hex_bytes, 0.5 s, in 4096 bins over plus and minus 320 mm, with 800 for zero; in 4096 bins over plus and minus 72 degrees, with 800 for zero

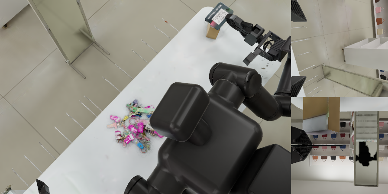R 366 1186 708, -76 0 65, -1 -100 -1, 3. L -415 1081 -7, -42 61 67, 84 -1 54, 103. Camera 1316, 0 96 28, 100 0 0

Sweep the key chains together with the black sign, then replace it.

7FC7CE8007F87FF802FFF800800800800800800000
